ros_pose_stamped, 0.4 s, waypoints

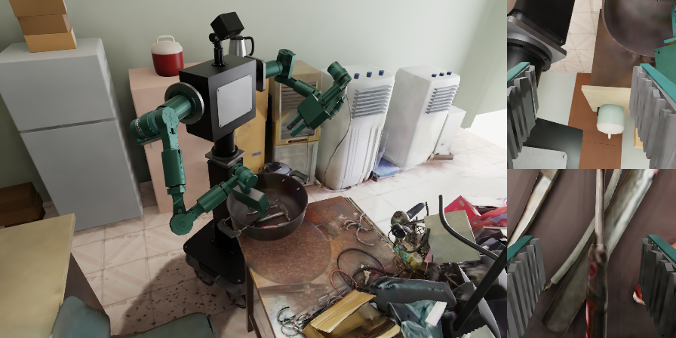R 303 -178 104, 5 35 -93, 100 -5 3, 46. L 308 84 397, -53 -44 -72, 72 -68 -12, 45. Base. Camera 871 -998 1015, -48 67 -56, 81 58 0
right_pose: {position: {x: 0.3033, y: -0.1778, z: 0.1043}, orientation: {x: -0.712, y: -0.678, z: -0.142, w: 0.114}}
right_gripper: {position: 0.0457}
left_pose: {position: {x: 0.3085, y: 0.0836, z: 0.3969}, orientation: {x: 0.843, y: 0.389, z: -0.359, w: 0.094}}
left_gripper: {position: 0.0455}
base: {forward: 0.0000, left: 0.0000, turn_left: 0.000}

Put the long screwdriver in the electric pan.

right_pose: {position: {x: 0.3047, y: -0.1787, z: 0.1148}, orientation: {x: -0.713, y: -0.679, z: -0.136, w: 0.110}}
right_gripper: {position: 0.0463}
left_pose: {position: {x: 0.3083, y: 0.0834, z: 0.3967}, orientation: {x: 0.843, y: 0.389, z: -0.359, w: 0.094}}
left_gripper: {position: 0.0460}
